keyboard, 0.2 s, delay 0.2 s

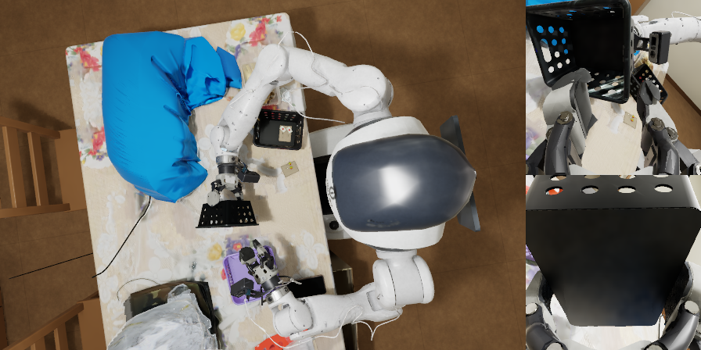R -123 1126 -67, 4 -13 -99, -74 -67 6, 114. L -42 1046 -185, -51 21 83, 62 -57 53, 42. Camera 1348, 0 100 4, 100 0 0

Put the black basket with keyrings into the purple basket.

R> a1 s1 k1 q1 x33 L> a1 r2 w6 i1 e1 x1
